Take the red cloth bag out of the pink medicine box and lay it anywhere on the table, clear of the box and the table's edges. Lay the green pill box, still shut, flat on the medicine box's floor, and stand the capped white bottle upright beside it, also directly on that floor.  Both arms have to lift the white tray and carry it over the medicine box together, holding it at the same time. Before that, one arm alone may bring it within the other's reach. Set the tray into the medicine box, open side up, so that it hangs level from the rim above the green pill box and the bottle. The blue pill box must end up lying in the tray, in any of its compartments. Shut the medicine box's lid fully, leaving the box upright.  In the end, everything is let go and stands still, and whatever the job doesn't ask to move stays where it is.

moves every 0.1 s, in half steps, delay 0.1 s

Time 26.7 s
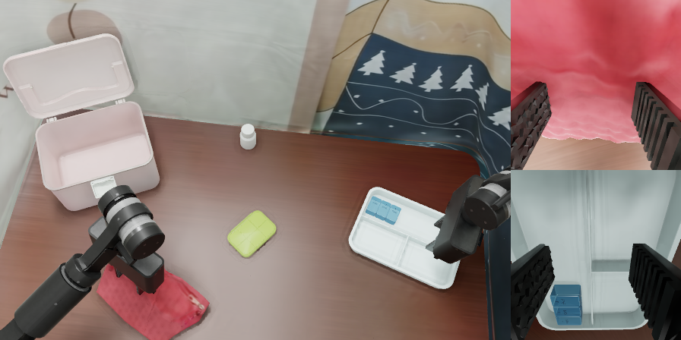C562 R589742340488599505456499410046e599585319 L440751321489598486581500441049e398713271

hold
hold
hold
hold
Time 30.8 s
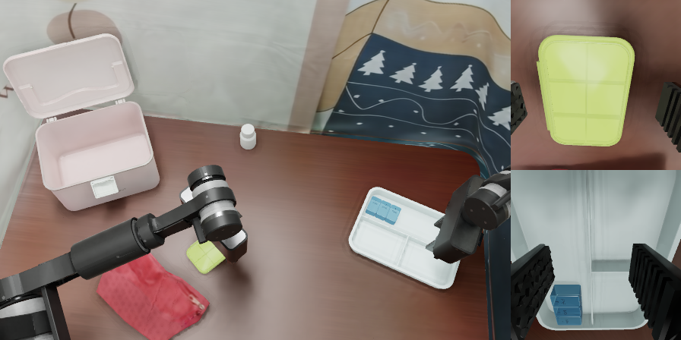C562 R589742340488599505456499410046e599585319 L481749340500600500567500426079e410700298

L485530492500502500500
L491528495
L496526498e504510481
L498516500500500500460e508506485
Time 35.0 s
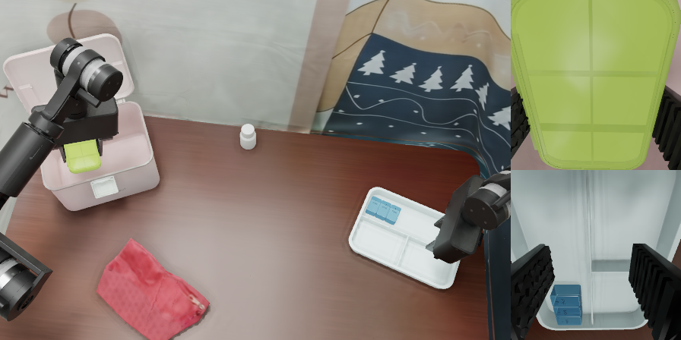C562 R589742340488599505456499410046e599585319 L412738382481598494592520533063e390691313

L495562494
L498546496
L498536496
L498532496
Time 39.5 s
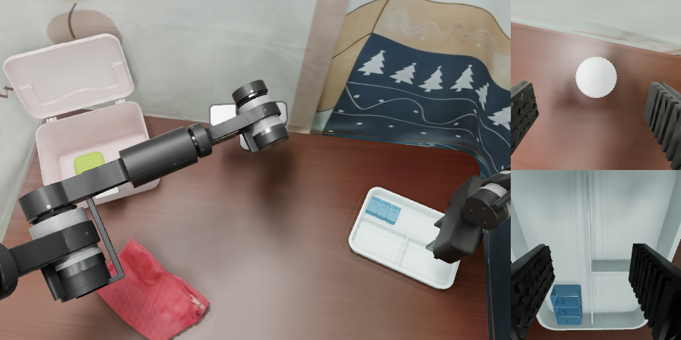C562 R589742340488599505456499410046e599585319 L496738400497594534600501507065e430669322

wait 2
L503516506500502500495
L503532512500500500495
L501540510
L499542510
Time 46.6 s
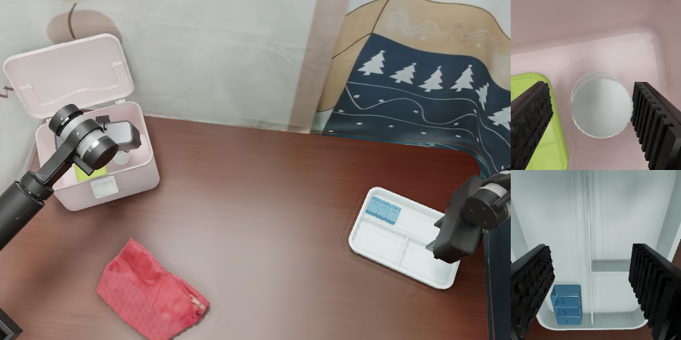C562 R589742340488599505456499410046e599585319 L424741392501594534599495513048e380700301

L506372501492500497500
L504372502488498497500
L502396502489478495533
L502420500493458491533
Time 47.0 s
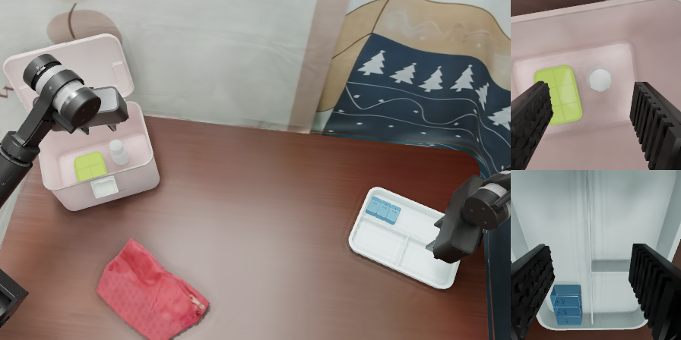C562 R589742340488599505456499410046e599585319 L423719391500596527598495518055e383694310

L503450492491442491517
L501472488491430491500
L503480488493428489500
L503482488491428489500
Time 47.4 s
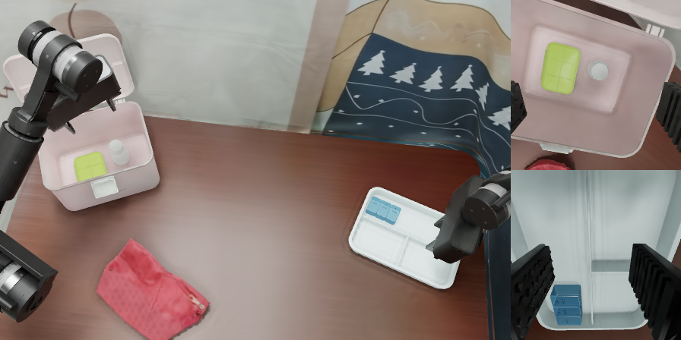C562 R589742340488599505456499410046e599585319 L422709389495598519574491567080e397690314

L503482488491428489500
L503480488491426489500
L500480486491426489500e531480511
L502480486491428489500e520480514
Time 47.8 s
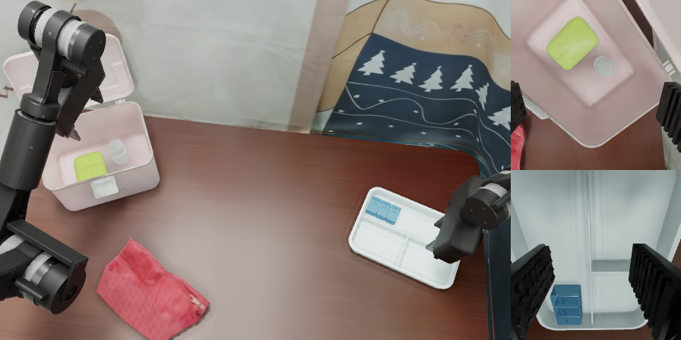C562 R589742340488599505456499410046e599585319 L422705385494599509523493597080e409687315

L495480491491430491500
L497482490493430491500
L501486492495448492500
L503490494495468494500e491494509
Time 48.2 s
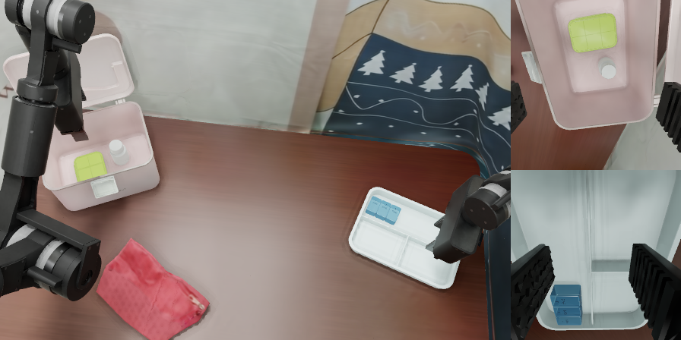C562 R589742340488599505456499410046e599585319 L420702383498600501474498597080e414683316

L502494498498484496500e479498510
L494498501
hold
hold
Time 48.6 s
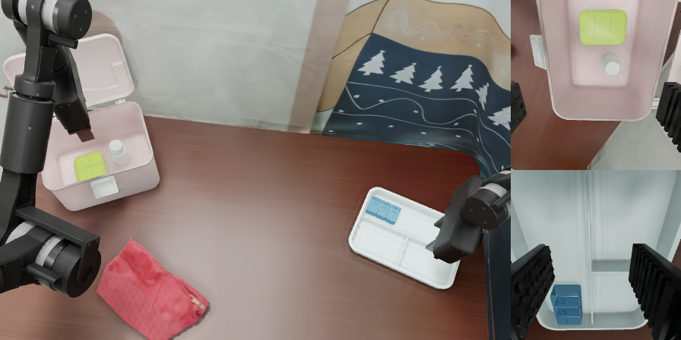C562 R589742340488599505456499410046e599585319 L422701382500600500467500594080e414682317

hold
hold
R498520502500498500474
R495540507500496500474
R494546503500496500490
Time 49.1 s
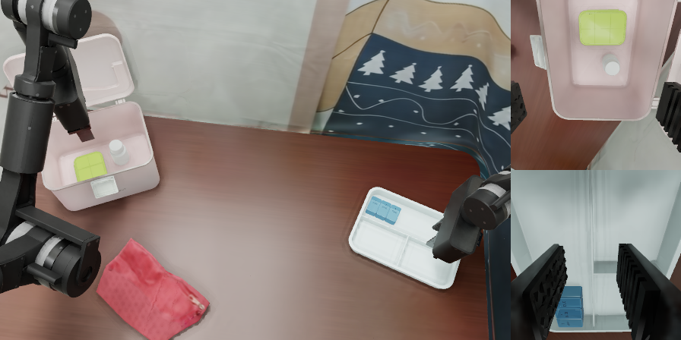C562 R589745341488599506457500410023e599588320 L422701382500600500467500594080e414682317

R496546498
R498542498
R500538498
R500522498498500500479
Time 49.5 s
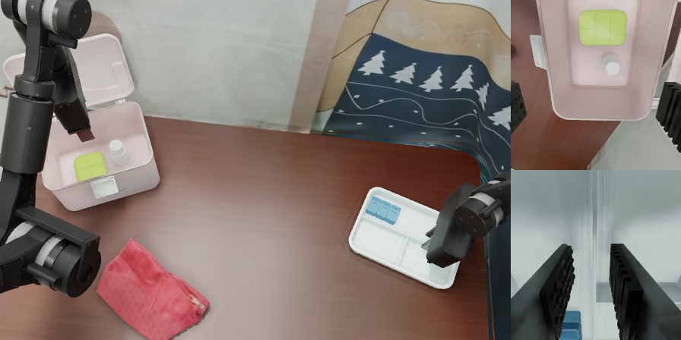C562 R589753341487599506457500409021e598595322 L422701382500600500467500594080e414682317

R500508496498500500479
R500502500500500500495
hold
hold
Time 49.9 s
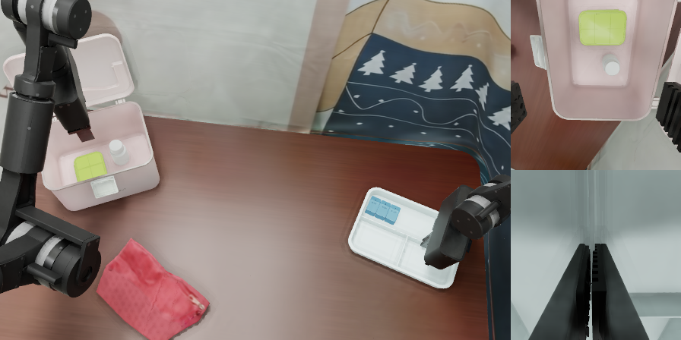C562 R589755341488599505458499409002e598595322 L422701382500600500467500594080e414682317

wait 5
R500476500
R500452500
R492432505
R485424506502502500499
R445452510502508500499
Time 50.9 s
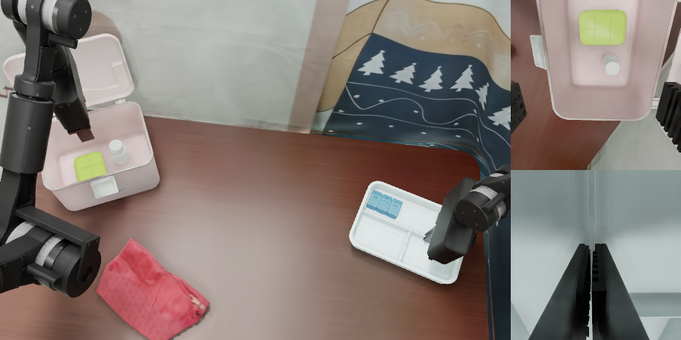C562 R588743342488599506457500409002e595588320 L422701382500600500467500594080e414682317

R409482512500512500499
R383500511500512500499
R368504511502514500499
R362506509500512498499
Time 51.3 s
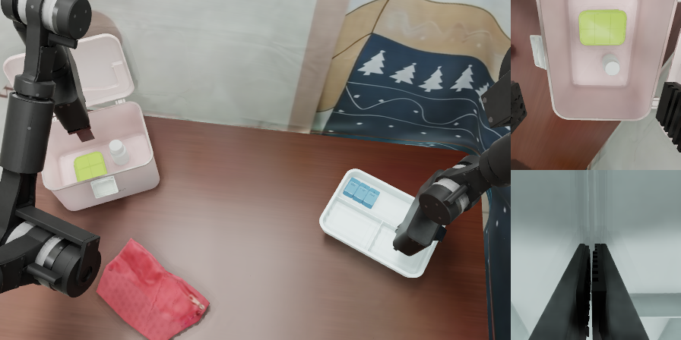C562 R566741344488599507446500416002e579585319 L422701382500600500467500594080e414682317

R364508509500512498499
R364508509500512500499
R354508508500516502499
R347506513502518502499
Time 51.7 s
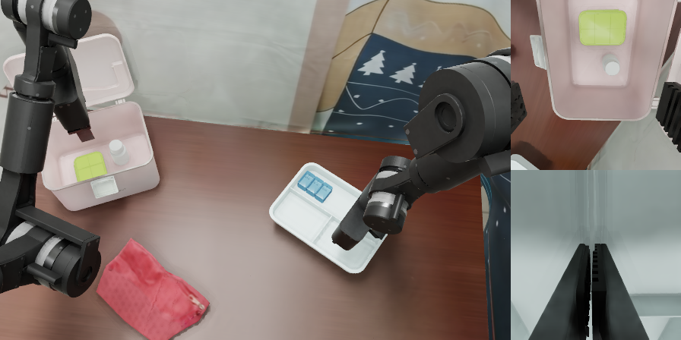C562 R539743347491599508436501423002e565590318 L422701382500600500467500594080e414682317

R354506508500516504499
R364508507500516502499e506576513
R364508507498516502499e503594512
R365510503499516506499
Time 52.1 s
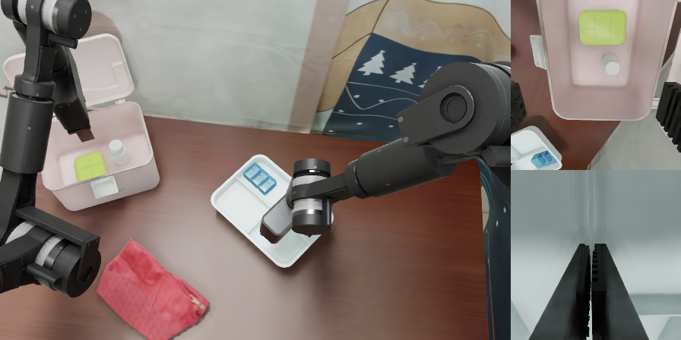C562 R510744350493599511428502430002e564604319 L422701382500600500467500594080e414682317

R379512501498516504499
R415520499498510502499e496606496
R445532492496508504499e499592492
R477538492496504502499
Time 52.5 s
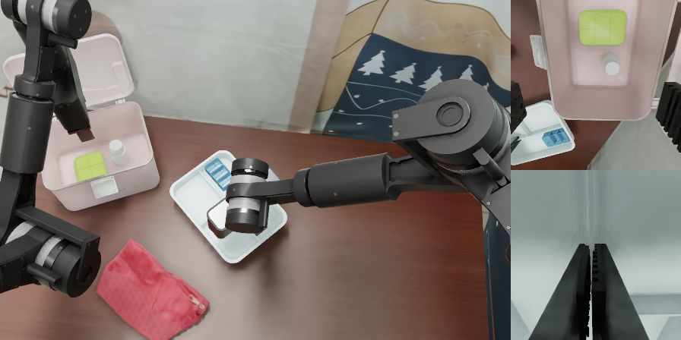C562 R491747351492599512423501437002e563623319 L422701382500600500467500594080e414682317

R493538495
R498534496
R500530496e513556492
R500518496500500500515e518544496
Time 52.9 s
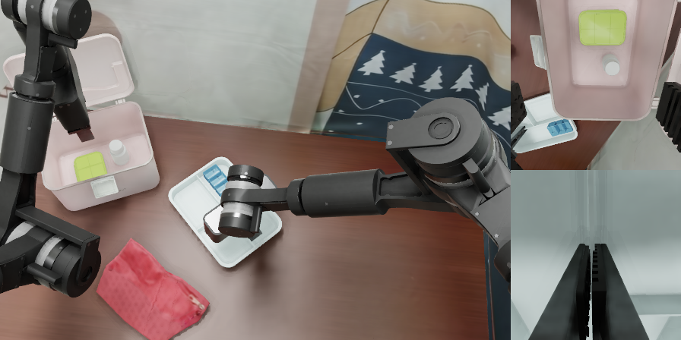C562 R490754351492599512423501436002e563632318 L422701382500600500467500594080e414682317

R495508492498502502515
R500500500500502500506
hold
hold
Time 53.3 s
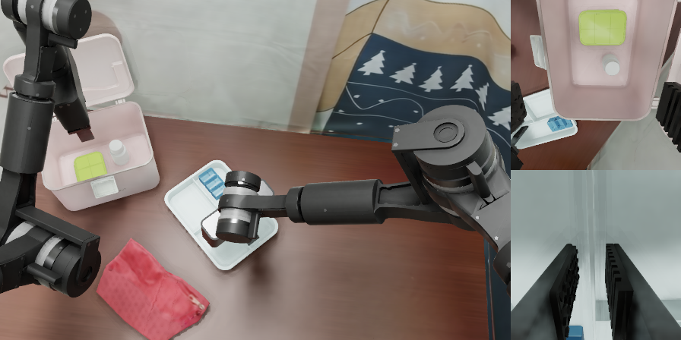C562 R490755350491599511422500437016e564636318 L422701382500600500467500594080e414682317

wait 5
R500480500
R502458500
R506454495511498509500
R511460491524500519500e583482519
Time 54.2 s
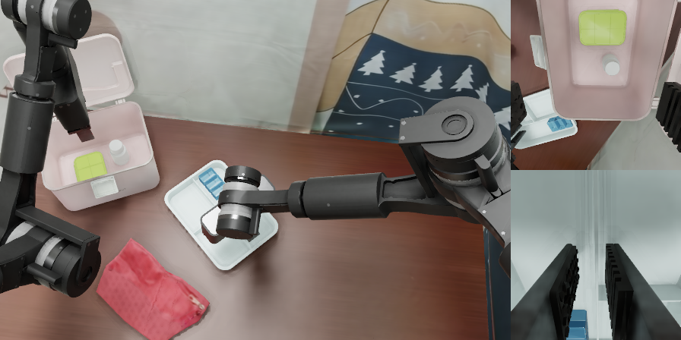C562 R489749350488598515422500438016e570633319 L422701382500600500467500594080e414682317

R528478481538500530500e616512515
R537494474549500539500
R534512464538496530500
R527524473529498525500e591600470
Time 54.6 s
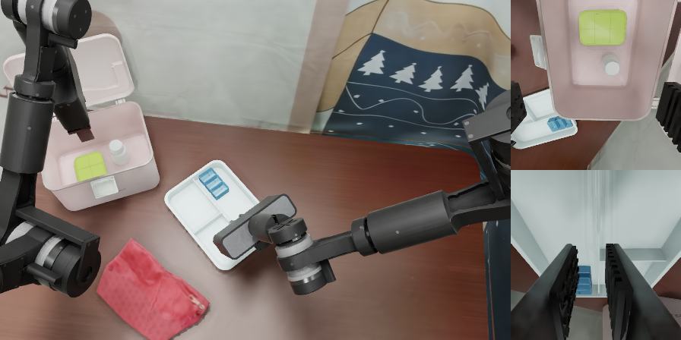C562 R492744348468585541422501438016e586635321 L422701382500600500467500594080e414682317

R516538480511500511500e547578475
R511544491
R500536498
R498532502
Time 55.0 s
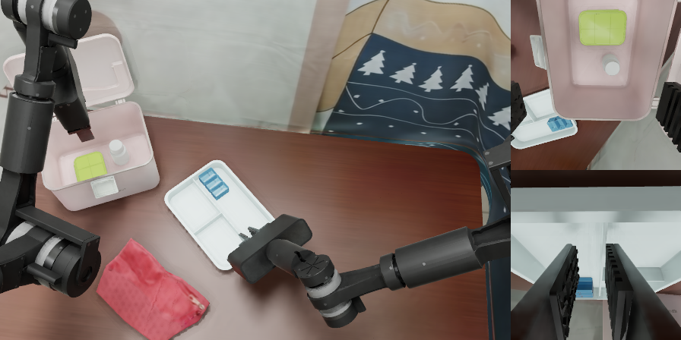C562 R496752345462579548422501438016e597650316 L422701382500600500467500594080e414682317

R498518498500500502484
R500506498500500500484
hold
hold
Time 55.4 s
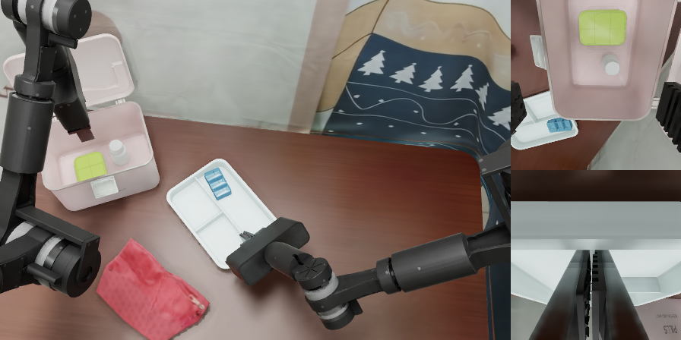C562 R495754345461579548422500437002e596652315 L422701382500600500467500594080e414682317

hold
hold
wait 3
L519510494500510502470
L537518488500520502470
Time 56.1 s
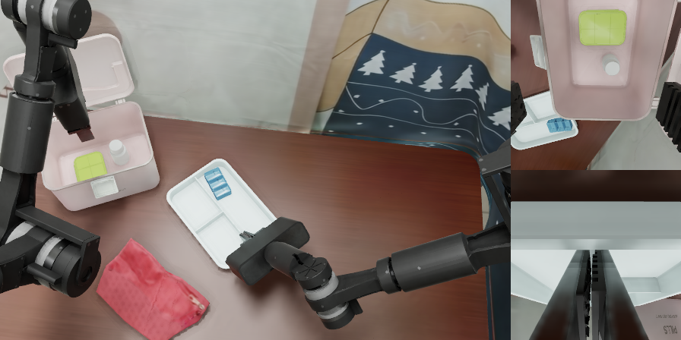C562 R495754345461579548422500437002e596652315 L423701382499600500469500595065e414683316

L566536475500538502486
L589548466500552502500e482530480
L598556459498556504500e474528483
L594558461501558506500
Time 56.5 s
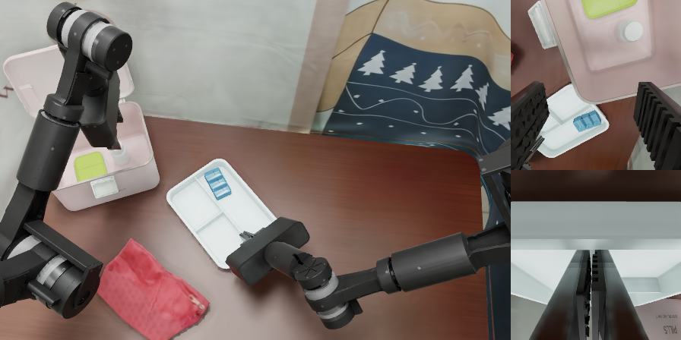C562 R495754345461579548422500437002e596652315 L440709376498600502504499600052e414687313

L596558459500558504500
L602556458500558504500
L602556458500558504500e492502505
L602556458500560504500e490492515
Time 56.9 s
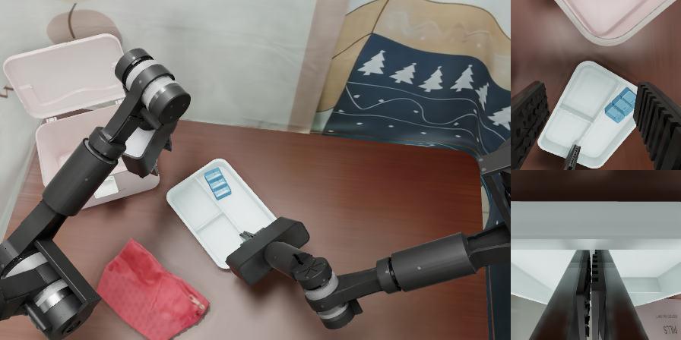C562 R495754345461579548422500437002e596652315 L463721368497600503547498588052e414690310

L587550466503554506500
L579544471502546504500
L560532475500534504500e509486513
L538520484500522502500e502484518
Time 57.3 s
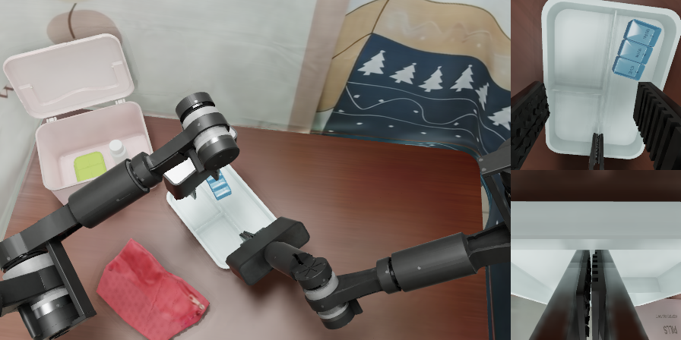C562 R495754345461579548422500437002e596652315 L477731362495600505573500568052e415689311

L514508496500510502500
hold
hold
hold
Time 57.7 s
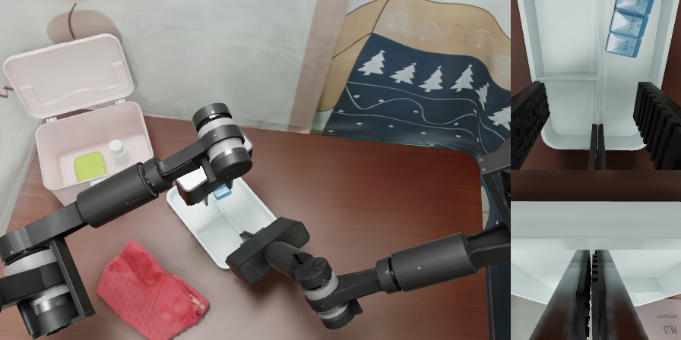C562 R495754345462579548422500437002e596652315 L481733360495600506578500563052e416688313

hold
L511518491506500503469
L518534482511498509469
L523546473511498511485
L527554471513500511500
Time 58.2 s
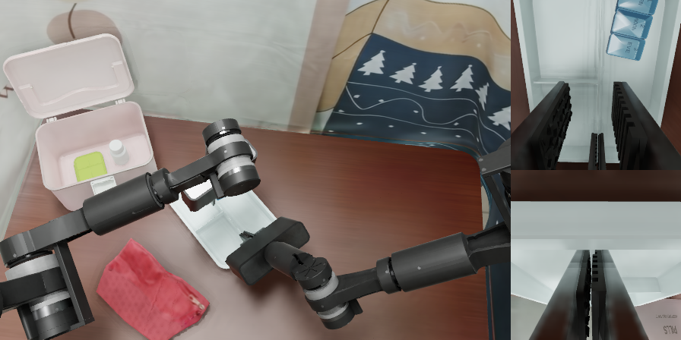C562 R495754345462579548422500437002e596652315 L483738359489599513577500564023e417689311

L518550478507500507500
L507544487500500504500
L502540496
L500540498e507516475
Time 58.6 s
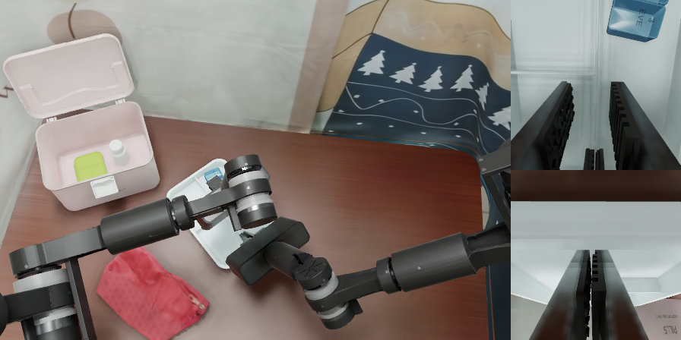C562 R495754345462579548422500437002e596652315 L485748356486598516577501564022e420691307

L498536500e507516473
L500534496
L500520496500500500479
L500500500500500500479
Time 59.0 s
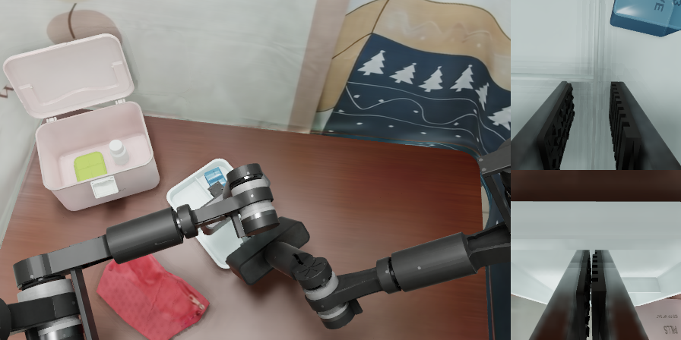C562 R495754345462579548422500437002e596652315 L486753356486598517577500564006e421693304

L500500500500500500495
L502506502
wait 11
R500482500 L498484500
R500466500 L498468500
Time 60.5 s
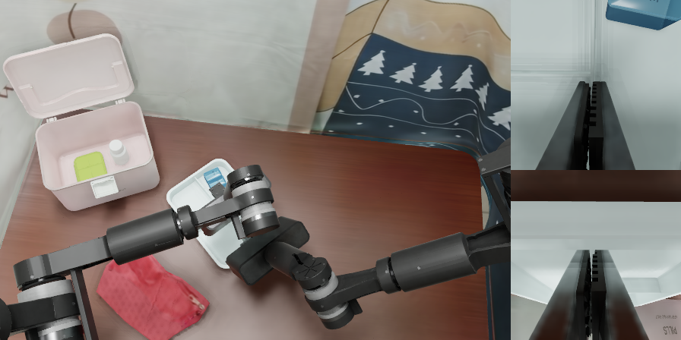C562 R495753345462579548422501437002e596650316 L486753356486598517578501563002e421693304

R496446504500496502499 L498448502500496500499
R497432506502494500499 L496432502500492500499
R498414514502486500499 L495416507502484498499
R496402517500476502499 L493406509502476498499
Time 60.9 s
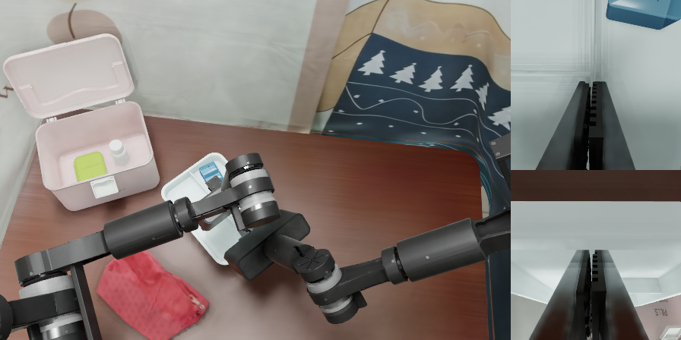C562 R495742345460579546425500434002e597641319 L485742355484598515575502567002e422691305

R495398529502476500499 L485406512500474498499
R487400532504476500499 L479406512502474498499
R463422532504478500499e483420508 L460426517502476498499
R443444534502480500499e460442504 L442448521500480498499e465488532
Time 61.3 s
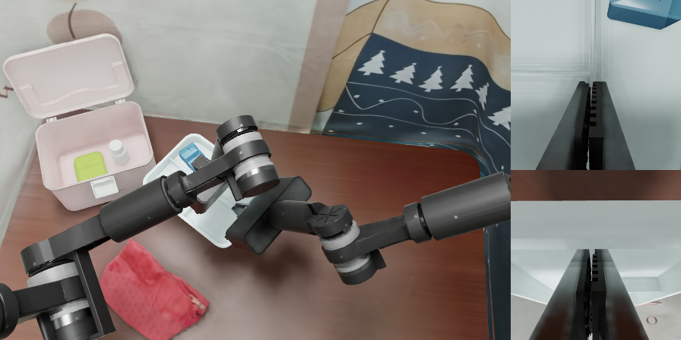C562 R491721349451579537440500420002e597619322 L479721357482598512559501580002e423687309

R425470530500484502499 L426476524500484500499e441496533
R417486531502488502499 L413492530502486502499
R414496526502488500499 L410500524502486502499
R414498526502488500499 L412502522500486500499
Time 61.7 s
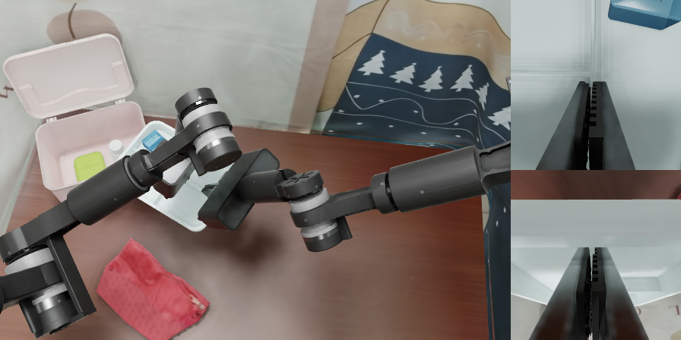C562 R475718356447579531449500414002e584613322 L462718362481598510550501586002e413687314

R410498524500488500499e418510491 L410504522500488500499e427508514
R412500524500488500499e424522488 L410504524500488500499e425504514
R427500516500492502499 L426502520500490502499
R447500510 L445502514500492502499
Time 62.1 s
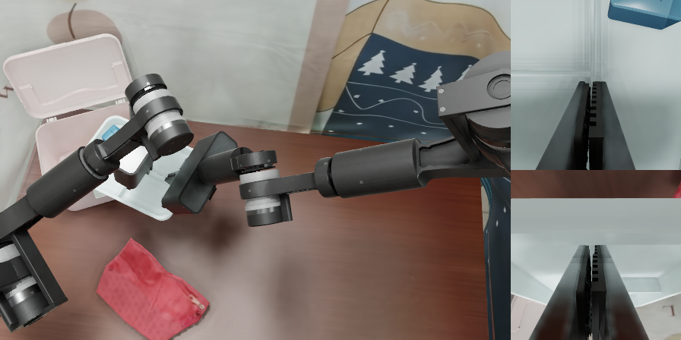C562 R458718361445579527457501410002e569615321 L445718367480598509543501590002e401689315

R453500509500494500499e473538493 L455502511500494500499
R455500511498494500499e481550492 L455502511500494500499
R459500511498498502499 L459502511500494500499
R461500508498498502499 L463500510500494500499
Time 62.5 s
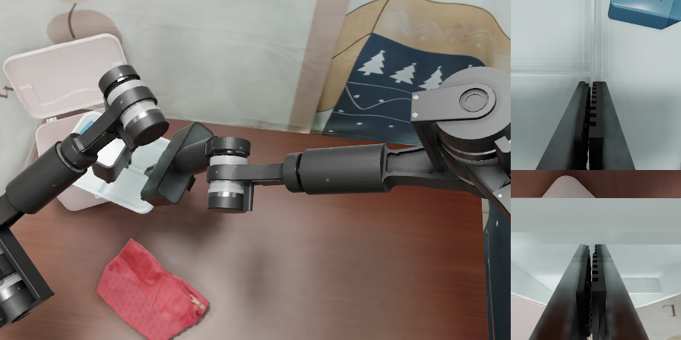C562 R450718364444579525460501408002e562622319 L436718370480598508539500592002e395690315

R463500508498496500499e487564489 L465500510500494500499
R463500508498496502499 L465500508500494500499
R466502506 L467502508
R468502504498498502499 L469502508500496500499
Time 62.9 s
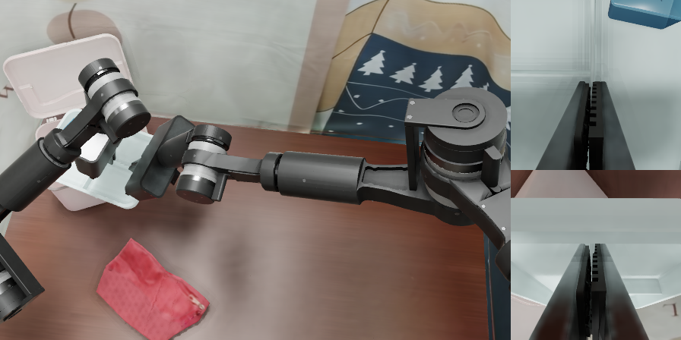C562 R444718366444579524463502407002e559632317 L430718371479598508536500593002e391690315

R480500500 L482500504
R489500495494502505499 L496500500
hold
hold
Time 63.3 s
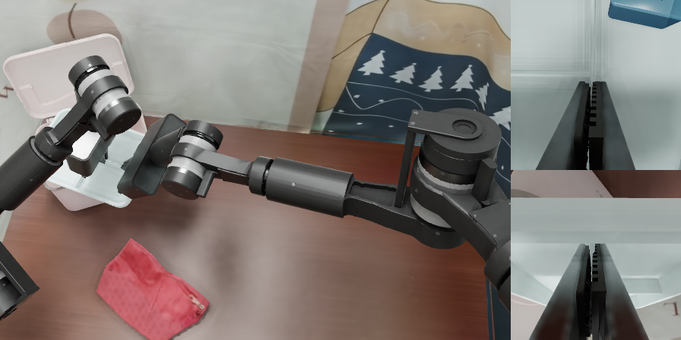C562 R440718367443579523464501407002e557640314 L427718371479598507535501594002e388690315

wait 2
R500500502500500500521
R500500502500500500521
R500500500500500500509
hold
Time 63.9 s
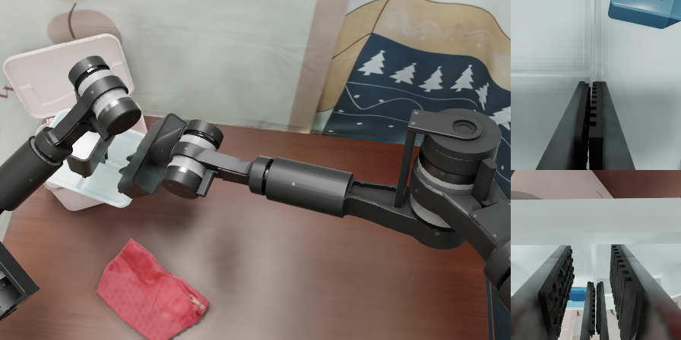C562 R441718367443579523464501407022e557640314 L427718371479598507535501594002e388690315

hold
hold
R508482497
R513464494
R541458489502500500540
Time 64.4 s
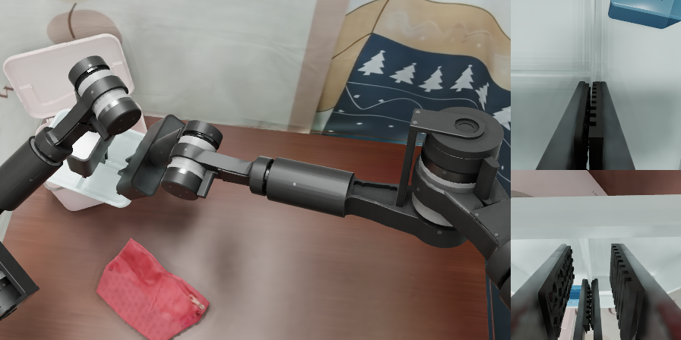C562 R440716365443579522464500407022e560639315 L427718371479598507535501594002e388690315

R564460481502500500540
R592470474502498498540e609488524
R607480468500500498521e623490519
R603486470500502500506
